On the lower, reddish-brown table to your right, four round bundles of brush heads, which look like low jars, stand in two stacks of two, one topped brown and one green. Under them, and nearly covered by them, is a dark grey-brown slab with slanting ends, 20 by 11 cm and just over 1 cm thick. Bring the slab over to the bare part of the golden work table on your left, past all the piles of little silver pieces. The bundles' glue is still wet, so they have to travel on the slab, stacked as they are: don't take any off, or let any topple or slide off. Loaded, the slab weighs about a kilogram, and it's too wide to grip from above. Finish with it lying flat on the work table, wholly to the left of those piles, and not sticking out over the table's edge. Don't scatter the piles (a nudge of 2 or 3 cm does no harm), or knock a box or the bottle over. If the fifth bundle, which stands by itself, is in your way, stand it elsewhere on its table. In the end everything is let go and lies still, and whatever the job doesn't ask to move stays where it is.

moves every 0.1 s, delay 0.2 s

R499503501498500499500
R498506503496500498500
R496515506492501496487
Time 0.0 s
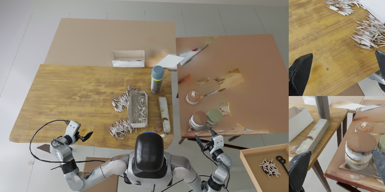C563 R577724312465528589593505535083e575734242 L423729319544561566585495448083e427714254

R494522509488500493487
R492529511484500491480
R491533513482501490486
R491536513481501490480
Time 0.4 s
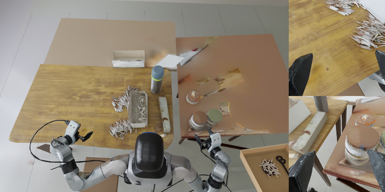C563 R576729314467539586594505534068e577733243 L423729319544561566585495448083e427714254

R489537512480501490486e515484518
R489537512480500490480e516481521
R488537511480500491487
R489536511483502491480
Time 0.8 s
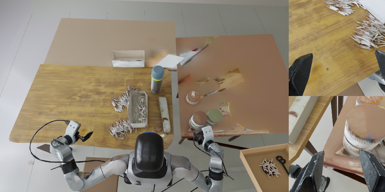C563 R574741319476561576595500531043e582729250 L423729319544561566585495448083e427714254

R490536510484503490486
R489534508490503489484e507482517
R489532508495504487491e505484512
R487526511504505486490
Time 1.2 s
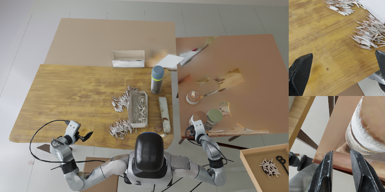C563 R571752324486576563595493529019e587725259 L423729319544561566585495448083e427714254

R484522513508504486494
R489515507506502490500
R492514506504504492494
R496511508504506491495
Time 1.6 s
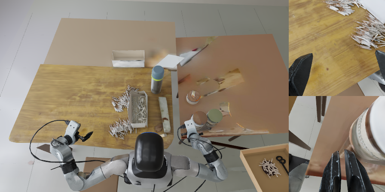C563 R568761328503577564594477523005e588723264 L423729319544561566585495448083e427714254

R494511509503505492500
R495510503500503495500
R497509502499504496500
R497506504500504497500
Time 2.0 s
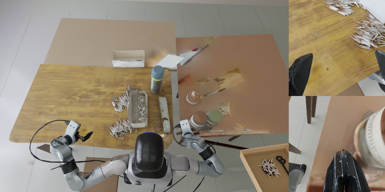C563 R567765331515573567593466516000e587727269 L423729319544561566585495448083e427714254

R496506505500504497500
R498505504500504497500
R498504504500503498500
R498503504500503498500
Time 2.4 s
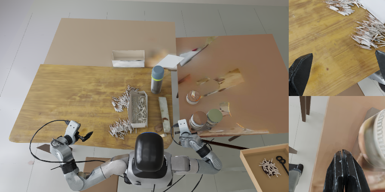C563 R566768332522573565592462512000e586731273 L423729319544561566585495448083e427714254

R497504505500503498500
R496504502
R497503500
R497503498
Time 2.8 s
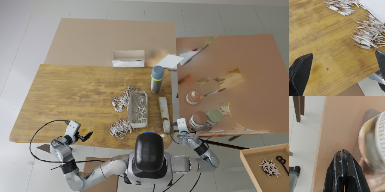C563 R566769334528571565591458506000e585733276 L423729319544561566585495448083e427714254

R497502498
R496502498
R496502498
R496503498
R496503498
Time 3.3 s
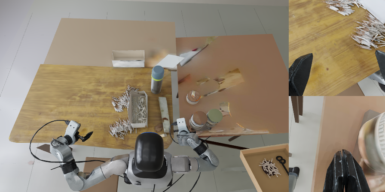C563 R566769334529570565590458506000e584734277 L423729319544561566585495448083e427714254

R497502498
R497502498
R497502498
R497503498
R497503498
R497502498
R496502498
R497502498
R497503498
R497503498
R498502498
R498502497
R501501496498498502500
R503501494
R506500492498497500500
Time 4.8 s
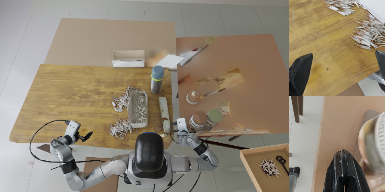C563 R567769334528571565591459505000e585733276 L423729319544561566585495448083e427714254

R507499492498495499500
R508499490498493497500
R508499489499491497500
R509499488499490495500
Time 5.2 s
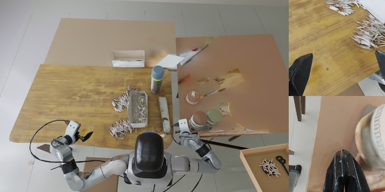C563 R568769332525572565592461508000e586731273 L423729319544561566585495448083e427714254

R510499488499488495500
R511499488499487494500
R512498487499486494500
R513498487499486493500
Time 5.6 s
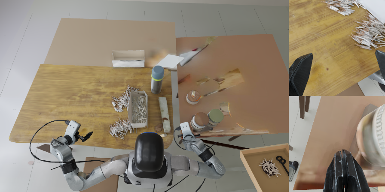C563 R571769328519572567589459519000e587726265 L423729319544561566585495448083e427714254

R515498487499486493500
R516498489500485493500
R517498490500485493500
R518498491500486492500e495479482
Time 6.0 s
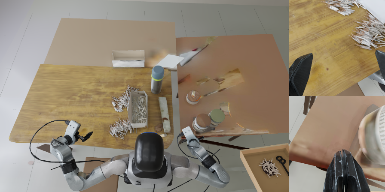C563 R574769322512572568583455533000e587718256 L423729319544561566585495448083e427714254

R520498492500487492500e495482485
R521498492500486493500
R522498493500486493500
R522498493501487493500
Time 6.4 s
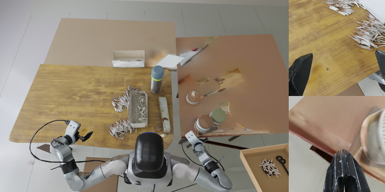C563 R579769318504572569573450548000e585711249 L423729319544561566585495448083e427714254

R520498494501487493500
R515495499503488495500
R513495500503491496500
R509496499504495496500
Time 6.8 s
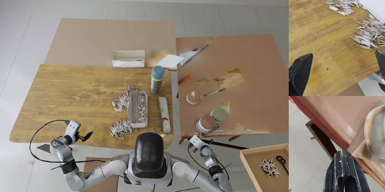C563 R585770314498574568561448559000e583709245 L423729319544561566585495448083e427714254

R505496498505497495500
R501496495508497493500
R496496491510497491500
R494497487514496489514
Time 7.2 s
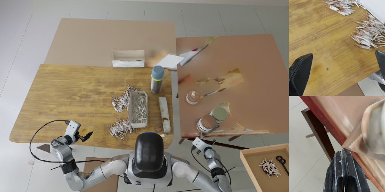C563 R589769313498571570555442560000e582709243 L423729319544561566585495448083e427714254

R493497486517496488508
R496498485519496489513
R498500484519497489507
R500501483519498490515
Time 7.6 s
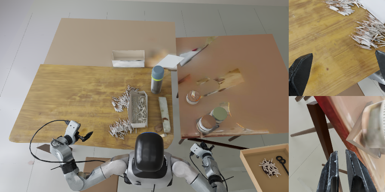C563 R588768308506559581545426551010e578711237 L423729319544561566585495448083e427714254

R499501483519498490511
R500502486518496490515
R500502488517494490510
R502502494516492490507
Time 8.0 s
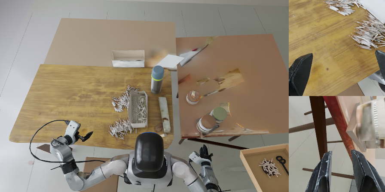C563 R589769303511537592533411532026e573717232 L423729319544561566585495448083e427714254

R504502497514490490500
R505502501512489490500
R505502501509490491500
R504501501507491492500
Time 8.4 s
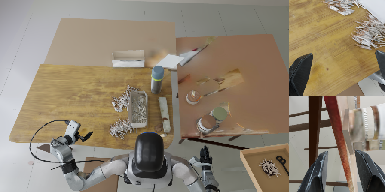C563 R590769302506517598517403515035e573724234 L423729319544561566585495448083e427714254

R504501501507492492505
R504501502507492492505
R504501502505493494500
R503501500503495496500
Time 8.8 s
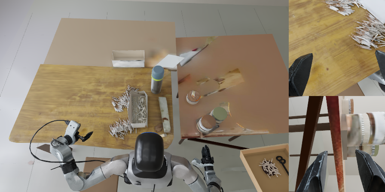C563 R592769304496506600506400506038e575729239 L423729319544561566585495448083e427714254

R503500500503496497500
R502499500502498498500
R501500499
hold
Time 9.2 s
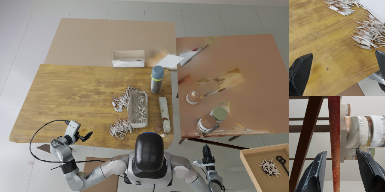C563 R593770305491501600500400501039e577731243 L423729319544561566585495448083e427714254

hold
hold
hold
hold
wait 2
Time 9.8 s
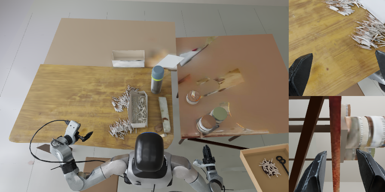C563 R593770304490501599499400501039e577732243 L423729319544561566585495448083e427714254

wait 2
R499498503
R498498505
R495498511
R494496516
R492495521501500499493
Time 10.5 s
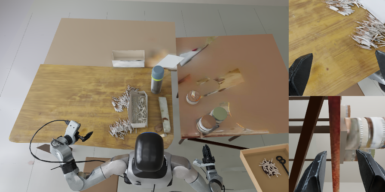C563 R592769305490502599499400502039e577731243 L423729319544561566585495448083e427714254

R490495523502501500493
R492496522502501500491
R493496520502501500495
R497497516501501500490
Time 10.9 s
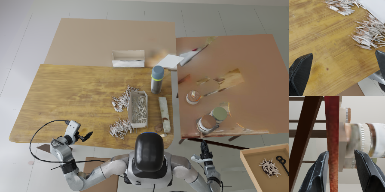C563 R589769312489502599499400502032e577732243 L423729319544561566585495448083e427714254

R498497512501501500492
R499498508501501501484
R499498505501500501488
R499498504501500501483
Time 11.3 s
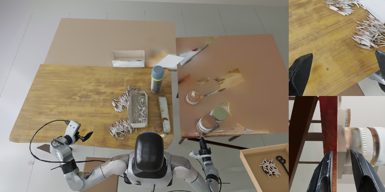C563 R588768317490502599498400502020e577733244 L423729319544561566585495448083e427714254

R499498503501500501488
R499498503501500501488
R499498503501500501488
R500498503
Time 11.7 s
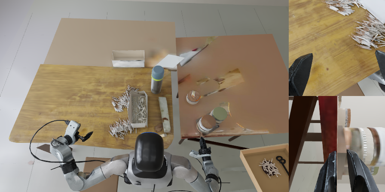C563 R588768317490502599498400502012e577733244 L423729319544561566585495448082e427714254

R499499501
R498499498
R495499494
R493498491
R490498486
R489499484
R487498482
R486498481
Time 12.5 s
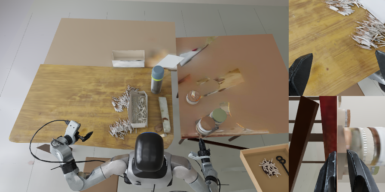C563 R586768314491502600499400502012e576732242 L423729319544561566585495448082e427714254

R485498479
R485498479
R485498480
R484499480
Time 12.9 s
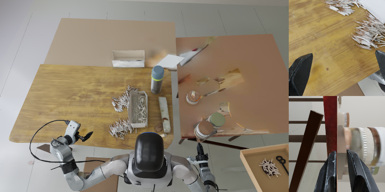C563 R583768307491502600499400502012e573730237 L423729319544561566585495448082e427714254

R485498483
R487499485
R491499490
R493499493
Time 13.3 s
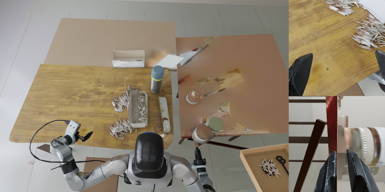C563 R579768301491502600498400502012e570728234 L423729319544561566585495448082e427714254

R494499496
R495499497
R495499497
R495499497
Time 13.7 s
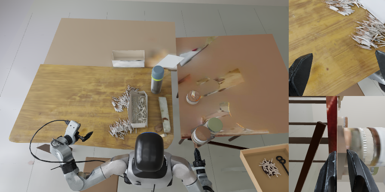C563 R578768300491501600498400501012e569728233 L423729319544561566585495448082e427714254

R495499497
R497499497501498500514
R498499496501498500514
R506499496501498501520
R514503495498499499510
R523503497498499499506
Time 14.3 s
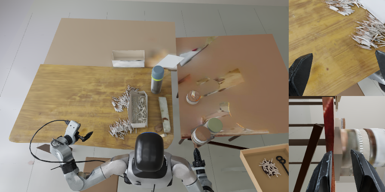C563 R577767300490499599499400499026e570728233 L423729319544561566585495448082e427714254

R530501499
R533501504499500500500
R533502507
R529502512499500500500
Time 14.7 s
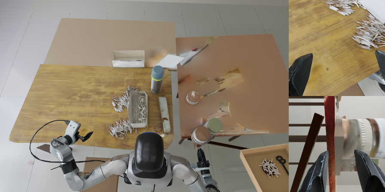C563 R584767299487500599499400500034e574728237 L423729319544561566585495448082e427714254

R523503512
R519503511
R514503509
R512503508498500499500
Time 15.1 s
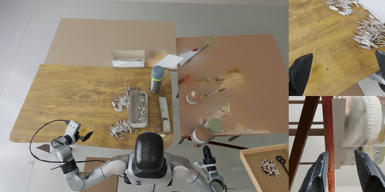C563 R592767304485499599499400499034e579730244 L423729319544561566585495448082e427714254

R509502507
R508502506
R507502505
R506502504
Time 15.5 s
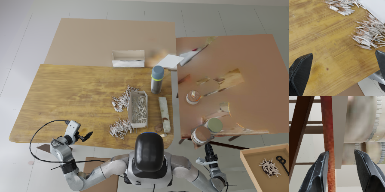C563 R595767308485499599500400499034e580731248 L423729319544561566585495448082e427714254

R506502504
R506502504
R506501504
R505501502
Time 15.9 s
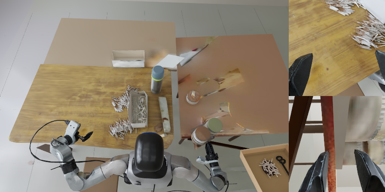C563 R596767309485499599500400499034e581732249 L423729319544561566585495448082e427714254

R504501501
R504501501
R504501500
R503500500
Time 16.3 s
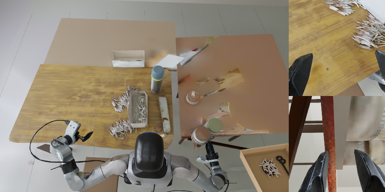C563 R597767310485500599500400500034e581732250 L423729319544561566585495448082e427714254

R503500500
R504500500
R504500501
R504500501
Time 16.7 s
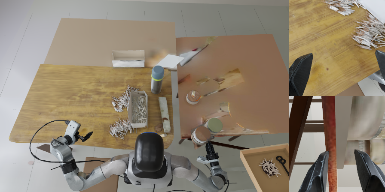C563 R597768310485500599500400500034e581732250 L423729319544561566585495448082e427714254

R503500500
R503500500
R503500500
R504500500
R504500500
R504500500
R504500500
R504500500
R503500499
R502501499
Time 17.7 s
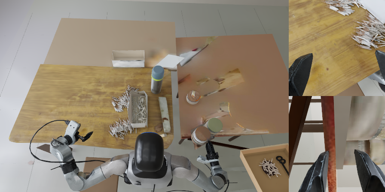C563 R597768310485500599500400500034e581732251 L423729319544561566585495448082e427714254

R501500500
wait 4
R500500501
R500500503
R498500507
R497499510
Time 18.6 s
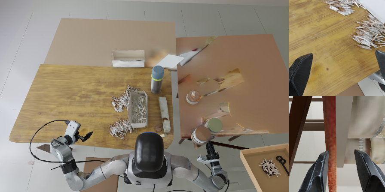C563 R598768310486501599499400501034e581732251 L423729319544561566585495448082e427714253

R495499513 Le502492497
R495499515501501500500 Le502491496
R495499514501501500489 L503498501501502501500
R496499511501501501489 L504495503503504502500
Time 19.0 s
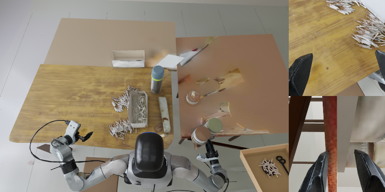C563 R597768313485502599498400502034e582732251 L422729319544562565585495448082e428713253

R497499507501501501480 L509496504503508505500
R498499504501501501486 L513496505503511508500
R498498503502500501482 L517495506504515511500
R499497502502500501487 L520494507504517512500e500491503
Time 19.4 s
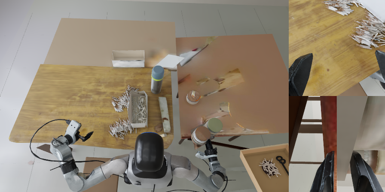C563 R596768316486502599498400502015e581732251 L424728320545561565583499444082e428711253

R499493503503500501488 L521494507505518513493e500490504
R500490503504500501488 L523493508505519512493
R500481505508500501490 L523492509507519512494
R501473507511500502490 L521493508506519513500
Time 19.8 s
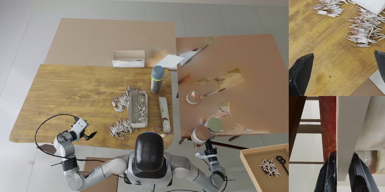C563 R596768316487502599498400501012e581732251 L430727322548565558570512429078e427709254

R501463508514500502490 L520494506505518513500
R501455511517500503490 L520494507505518514500
R497445514519499503490 L520494507505518513495e499490509
R494438517520498503490 L520494507505518513495e499489510
